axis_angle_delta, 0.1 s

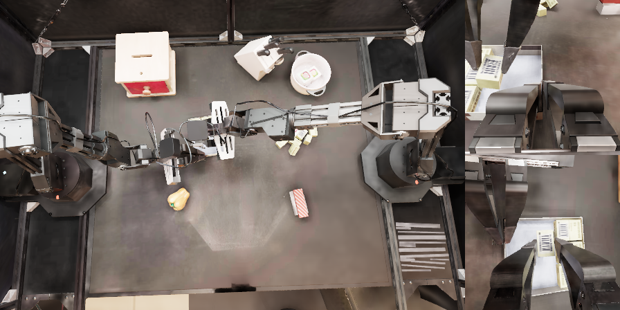R 104 86 54, 10 59 -80, 97 12 20, 19. L 53 95 28, 10 -90 -42, -99 -11 1, 1. Camera -146 15 917, 22 -1 -98, -4 -100 0

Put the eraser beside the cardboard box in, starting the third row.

right position: 0.3 1.1 0.3; rotation: 0.82 -0.26 0.50 1.8; gripper: 0.5
left position: 0.0 0.0 0.0; rotation: 0.02 -0.96 0.28 0.1; gripper: 0.0
